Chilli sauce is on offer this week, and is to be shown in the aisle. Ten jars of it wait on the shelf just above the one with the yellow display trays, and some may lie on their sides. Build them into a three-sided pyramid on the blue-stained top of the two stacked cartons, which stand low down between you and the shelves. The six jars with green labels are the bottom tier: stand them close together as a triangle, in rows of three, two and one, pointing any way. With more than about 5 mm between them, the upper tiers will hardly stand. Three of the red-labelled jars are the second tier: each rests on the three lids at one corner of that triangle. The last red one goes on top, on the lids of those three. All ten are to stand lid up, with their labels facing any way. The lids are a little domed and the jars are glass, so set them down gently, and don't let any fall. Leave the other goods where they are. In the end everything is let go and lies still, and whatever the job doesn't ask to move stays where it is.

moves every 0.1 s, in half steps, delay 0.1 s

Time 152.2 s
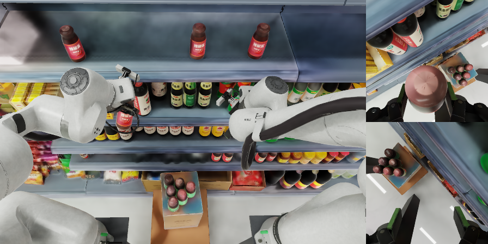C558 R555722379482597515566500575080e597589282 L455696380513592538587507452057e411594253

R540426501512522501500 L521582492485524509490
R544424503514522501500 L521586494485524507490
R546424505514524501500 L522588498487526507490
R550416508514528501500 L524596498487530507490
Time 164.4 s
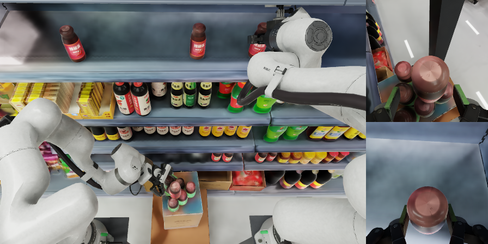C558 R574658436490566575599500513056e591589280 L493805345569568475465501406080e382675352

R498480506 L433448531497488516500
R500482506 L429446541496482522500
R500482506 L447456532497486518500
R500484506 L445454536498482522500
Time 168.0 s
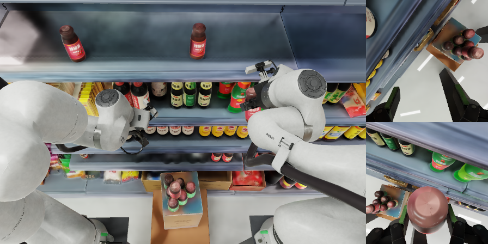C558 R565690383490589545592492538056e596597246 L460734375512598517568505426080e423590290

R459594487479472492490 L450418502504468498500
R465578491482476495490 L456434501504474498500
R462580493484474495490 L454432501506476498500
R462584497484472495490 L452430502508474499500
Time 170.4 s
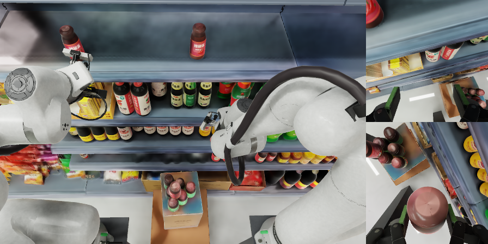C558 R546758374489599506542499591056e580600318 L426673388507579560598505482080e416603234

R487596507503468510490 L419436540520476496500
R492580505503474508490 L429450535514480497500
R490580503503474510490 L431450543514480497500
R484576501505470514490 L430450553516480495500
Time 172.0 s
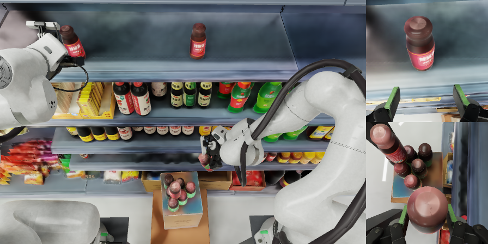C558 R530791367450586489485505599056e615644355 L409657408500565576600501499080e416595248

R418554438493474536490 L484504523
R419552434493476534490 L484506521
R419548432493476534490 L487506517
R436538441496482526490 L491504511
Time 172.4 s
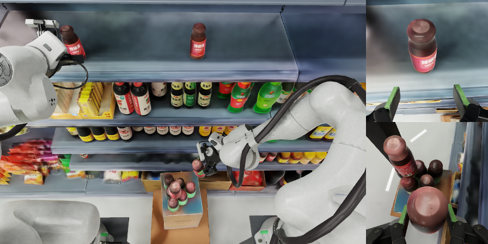C558 R520798361438576480473504596056e625662356 L407658411499565576600500501080e416594251

R442534446496484524490 L494502504
R448528446496486522490
R450524444496484522490 L498498494
R454522446497486520490 L498496494
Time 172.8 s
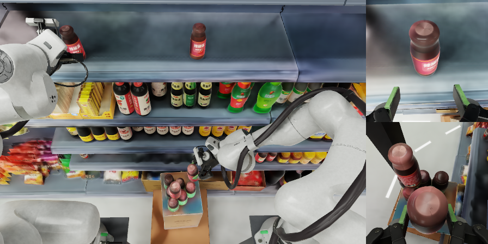C558 R516801359434571476469503595056e628672356 L407658411499565576600500501080e416594253

R458520447497488518490 L500496494
R464516451497490514490 L500496494
R466514451495490514490 L502498494
R466512449495488512490 L502498494
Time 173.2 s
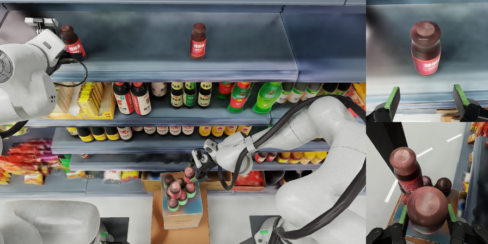C558 R512803357431568474467502594056e629678355 L406658411499565576600500502080e416594253

R468510449497488512490 L502502494
R468510449497490512490 L502504494
R472508450497490512490 L502506494
R476506452497492510490 L502506494
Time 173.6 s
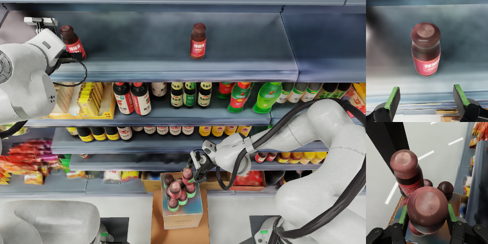C558 R510804356430566473465501593056e629681354 L406657411499565576600500502080e416594252

R479504456497492508490 L502504496
R483504457497492508490
R483502457498492506490
R483502457498492506490
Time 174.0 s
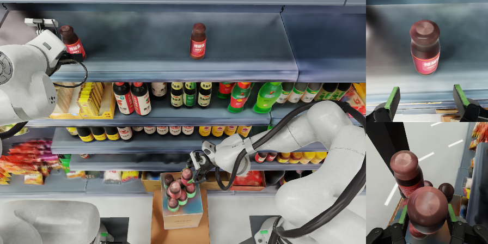C558 R510805355429565472464501593056e630683354 L407658411499565576600500501080e416594252

R485502463498494506490
R490500471
R497500482
R503500492
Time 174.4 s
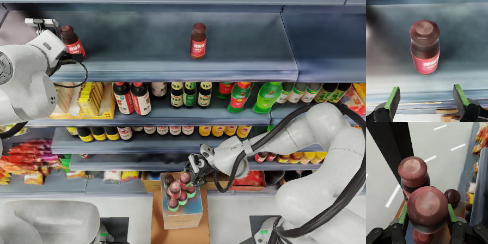C558 R507805350428562469461501592056e630685353 L407658411499565576600500501080e416594252

R506498498
R508498501
R508498499
R506498498
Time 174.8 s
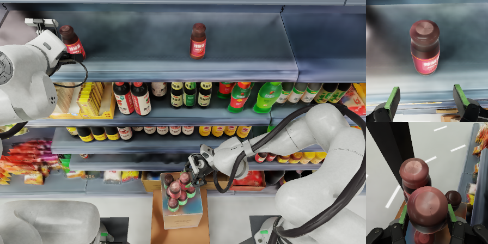C558 R507805350428562469462501592056e630686353 L407658411499565576600500501080e416594252

R506500498
R504500498
R504500500
R504500500
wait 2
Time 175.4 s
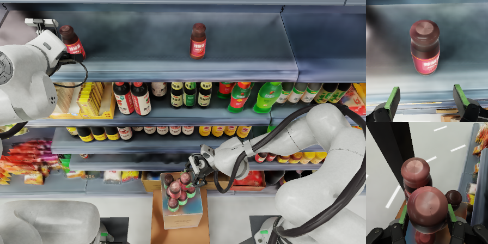C558 R508805350428562469461501592056e630685353 L407658411499565576600500501080e416594252

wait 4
R496506498 L499500508
R494510498 L499500516
R492514495 L499500536
R490518495 L498502556
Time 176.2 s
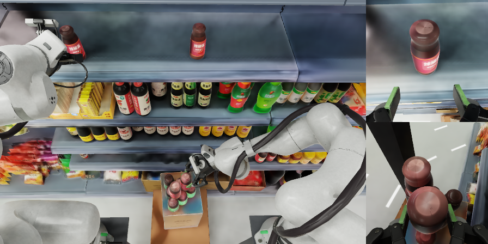C558 R508805350429563469461501592056e630685353 L407658411499565576600500501080e416594253

R490516499 L498502574
R490516503 L500504584
R490514505 L502504582
R489514507e483508507 L502504576
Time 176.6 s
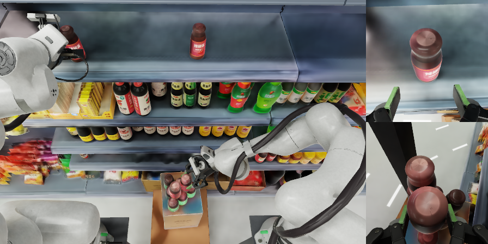C558 R508806348429563468460501592056e629685353 L406658418499567575600501501080e416592260

R489514507e483508507 L501502568
R489514509 L499502560
R487512509 L498500552
R489508509 L499498546
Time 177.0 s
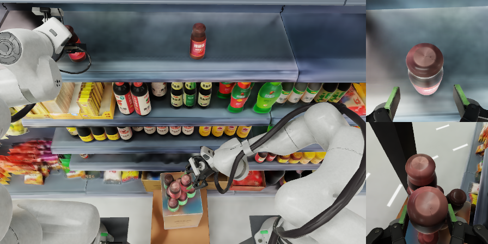C558 R508807349429563468460501592056e628685354 L407659424499567574600501501080e416590267

R489506507 L499498542
R492506503 L499498540
R494504502 L499498538
R496504502 L497498534
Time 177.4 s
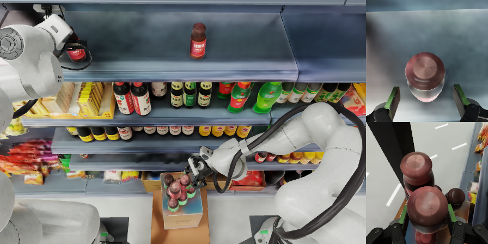C558 R507808349429563469461501592056e627686354 L407659427499567574600500501080e416590270

R498504502 L498498528
L498498524
L499498520
L499498520
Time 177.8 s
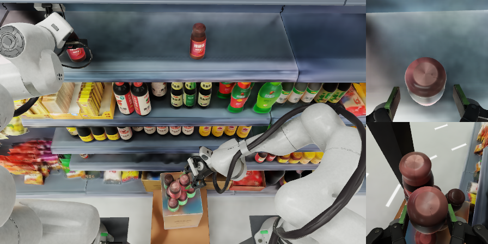C558 R507809349429563469461501592056e627687354 L407659428499567574600500502080e416590272

L499498520
L499500516
L499502512
L500500506
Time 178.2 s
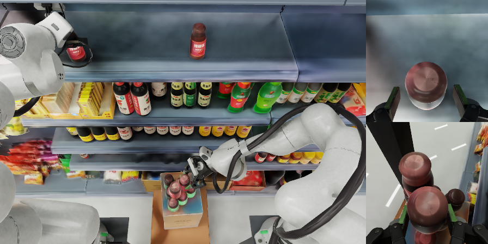C558 R507809349429563469461501592056e627687354 L406659430499565576600500502080e415589274

hold
hold
hold
hold
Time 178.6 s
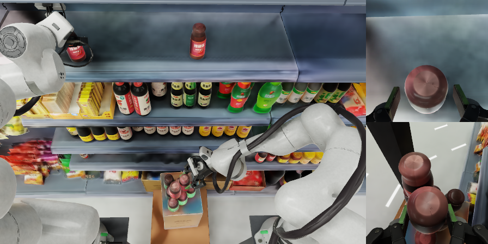C558 R506809349429563469461501592056e627687354 L406659431499565576600500501080e415589275

hold
hold
hold
hold
hold
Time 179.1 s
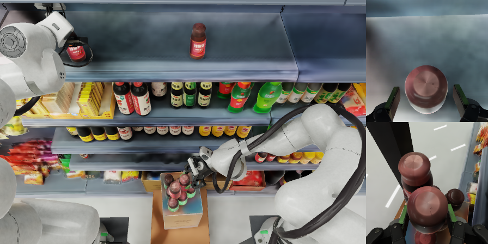C558 R507809350428563470462501592056e627687354 L406659431499565576600500501080e415589275

hold
R502502498502500498524 L500500496500500500460
R502502498502500498524 L500500496498500500460
R502502498502500498524 L500502496498500500462
R500498498500500498515 L500502496498500500471
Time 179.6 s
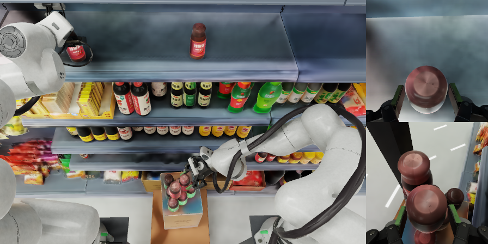C558 R507809350428563470462501592073e627687354 L406659431499565576600500501060e415589274

R496496496500500500507 L500504496498500500480
R496496496 L500504496498500500484
R496496496 L500504496498500500484
R496496496 L500504496498500500484
R498496496 L500504496
R498494496 L500504498
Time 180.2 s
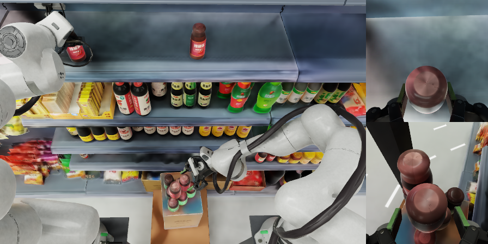C558 R507809350428563470462500592080e627688354 L406659431499565576600500501056e415589274

R500496498 L500504498
R500496498 L500504498
R514492505 L500490498
R525488510 L500478500
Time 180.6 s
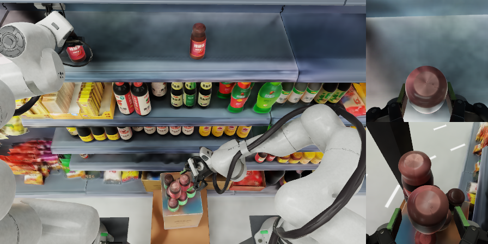C558 R507809349428563470462500592080e627687354 L406659431499565576600500501056e415589274

R547470520502502494500 L500476500
R568452527503504488500 L500472504
R570448523501504488500 L499472508
R580444528500510480500 L499472510
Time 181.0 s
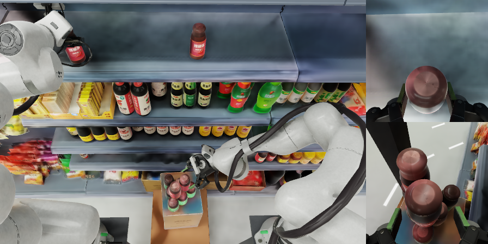C558 R511806353429565473463499593080e629682354 L406658429499567574600500501056e415590272

R584444536500514474500 L499474512
R585446540500518468500 L499474512
R589446543501520462500 L499476514
R591448545501522458500 L499476514
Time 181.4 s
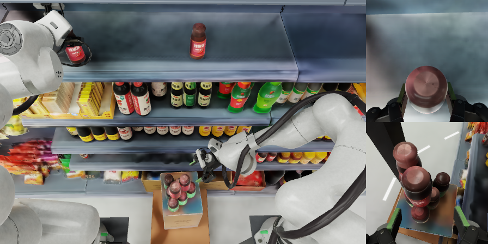C558 R521799360434572480472501596080e629668355 L406658429499567574600500501056e415590272

R580454536501518460500 L499478512
R579452538503522456500 L498484496
R581448542504526452500 L500492480
R579446542504530450500 L500496448
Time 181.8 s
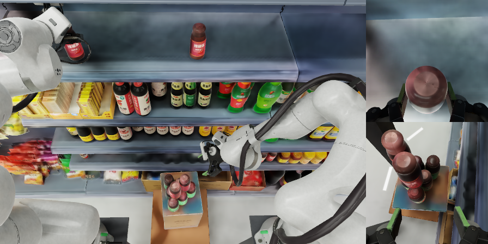C558 R530794366446583488483503599080e620650355 L406655430499566576600501501056e416590270

R573440542506530450500 L502500418
R558446532505524460500 L504504416
R546446526505524466500 L505504402
R543448519502526470500 L506504396
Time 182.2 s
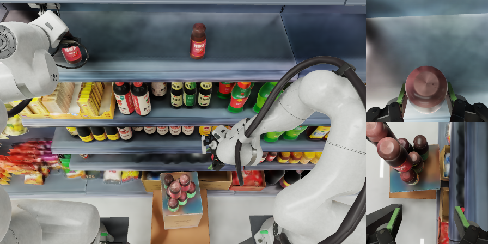C558 R537788372462592496496502600080e604633353 L406654422499566575600501501056e416591262

R545452517502528470500 L507504386
R537460513502522476500 L505504406
R531454510500524476500 L507506402
R527448508500526476500 L509508400
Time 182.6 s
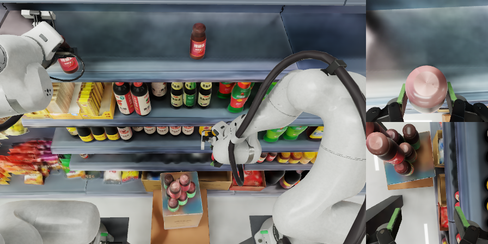C558 R541783374473596501506501600080e592623347 L406653409499566575600501501056e417596248

R530442506498530476500 L510510392498500498490
R522448502496524480500 L509508410
R520434498493526481500 L526526422494504502490
R520424496491530481500 L541546433490508503490
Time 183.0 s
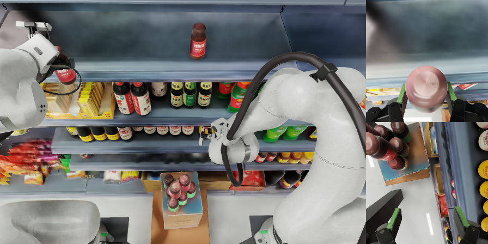C558 R543777376482598505517498598080e581615339 L407653397499567574600501500056e418602236

R525414494491534481500 L557564438484512505490
R521398492493536485500 L564574451480514504490
R515388487493538489500 L569578461477516506490
R515382483493540491500 L574578471477518506490
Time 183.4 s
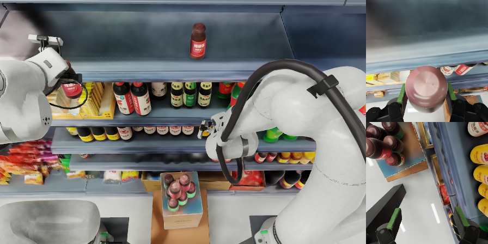C558 R545766377491599506532497595080e575606326 L414663389501575567600505493056e419606230

R515406481492532495500 L561562483482516503490
R515406481494530498500 L559564486482516503490
R515406483496528500500 L559568488482516503490
R519400485496530500500 L567578487478520504490
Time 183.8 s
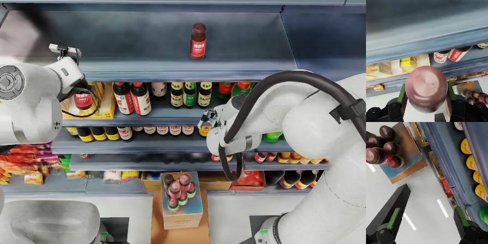C558 R546753377493600507545497589080e577598312 L422671386503581559599507485056e418605232

R517414485496526502500 L557568490482518505490
R515408485498524504500 L557570490482518505490
R515406487500524504500 L557574490482520505490
R515398489502526504500 L563584489478524504490
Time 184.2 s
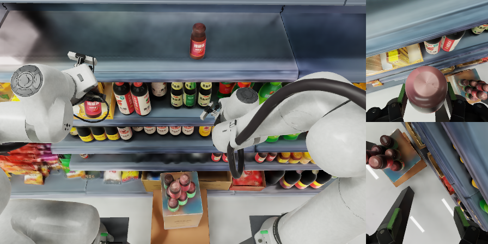C558 R546739378491599510556497583080e584592300 L430682383505587550597508476056e416601237

R515414489502522504500 L553572490482522505490
R519410491504522504500 L553574492482522505490
R523408494506524504500 L553578492482524505490
R524400498508526507500 L559584490481528507490
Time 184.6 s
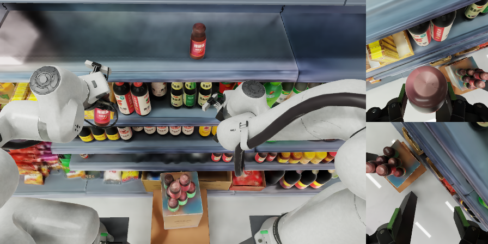C558 R545728378489598514563496578080e591590290 L436691381507591542594508468056e414598243

R522416498506522504500 L550570496484524505490
R520414498508520505500 L550572498486524505490
R518412499510520505500 L550574500486526505490
R518404503512522505500 L556584498486528505490
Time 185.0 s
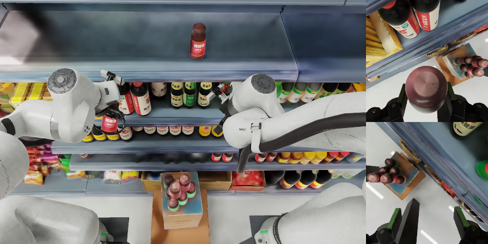C558 R545714380484596523571495570080e598589278 L442703378507595531589508456056e414594253

R520420501508518505500 L550572502488524503490
R518418503510518505500 L548576504488526503490
R516416507512520507500 L548580504488528503490
R513410511514522507500 L550588502488530503490
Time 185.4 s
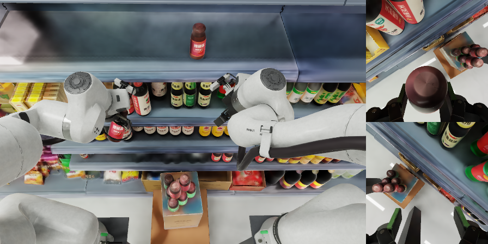C558 R544702383481593531576494565080e602590269 L448713376507597523583507445056e416591264

R514426507512518505500 L544576503490526501490
R511424511512518507500 L540582505490526501490
R509420515513518509500 L538588505490528501490
R506412521517520511500 L540596503488530501490
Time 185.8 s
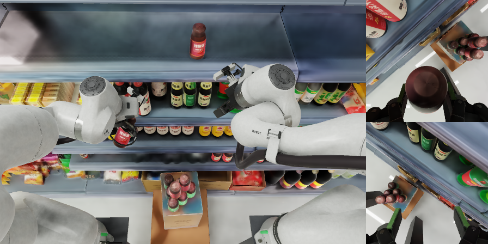C558 R543690385478589540580493559080e604592261 L452723374506598516575506435056e419589277

R507426519515516509500 L534582505490526501490
R500422524517516511500e509512465 L532586506492526501490
R494420532519516515500e508510473 L529590508494530502490
R489412537521516518500 L528598506494532502490
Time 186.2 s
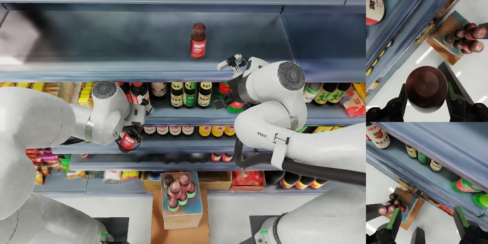C558 R542680387474584549584494554080e606594256 L456733373506599511567504426056e423590288

R492430531517512513500 L522584506494526500490
R485428533517512515500 L518588507496528500490
R479424539519512517500 L515590511498530500490
R473416544521512520500 L513598509498534502490
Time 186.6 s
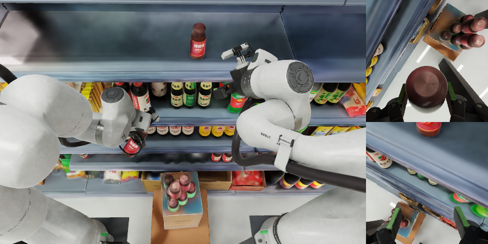C558 R539669392470575559587495550080e607595254 L458744373507600506556501417056e428593300

R477434536515510515500 L512582507500526502490
R472450550511508513500 L512582507500528500490
R465462568509506511500 L507582509502530498490
R456468585507506511500 L503588508502534496490
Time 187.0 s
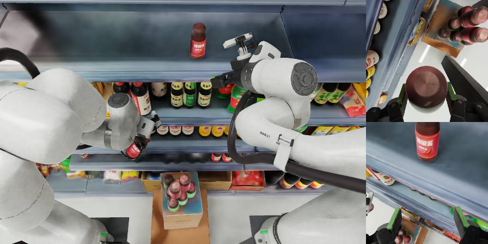C558 R536659397466567567588497547080e606594256 L461754373507600504544500410056e433597312

R460482577503506508500 L499572508502526498490
R455496587500506506500 L497580508502530494490
R453506595498504504500 L497586508505536492490
R459508589496504504500 L498578506505532490490
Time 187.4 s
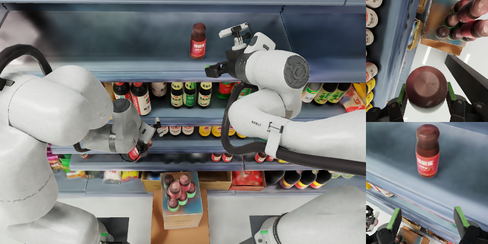C558 R531657405465563569588498547080e602591264 L461764374510599503529500404056e432603323

R464510584496504502500 L496586504503536486490
R468508576 L498590504503542482490
R478504556 L504590500504548476490
R487502541 L506590498502548472490
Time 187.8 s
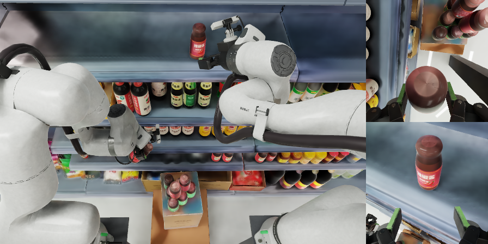C558 R526658413465564568588499547080e597590273 L461774374517598500510499401056e423612335

R494500530 L517584491498546468490
R498498522 L525578486497544464490
R500498520 L540572479495544462490
R500500520 L548568470491544459490
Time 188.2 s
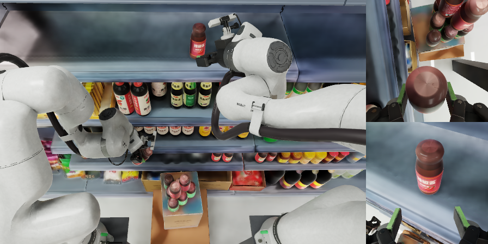C558 R526658415465564568588499547080e596589276 L462784374532595493488497401056e407624345

R501500518 L561566462487542459490
R501502514 L569564457487540457490
R501504508 L580564450485538457490
L588564444485536457490
